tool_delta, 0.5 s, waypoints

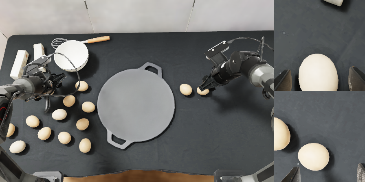R 255 779 361, -11 98 19, 85 -1 53, 56. L -361 833 363, -27 90 34, 80 1 59, 59. Camera 866, -2 92 38, 100 2 0

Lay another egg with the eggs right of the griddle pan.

R462591489489494577499 L498501506499500500493
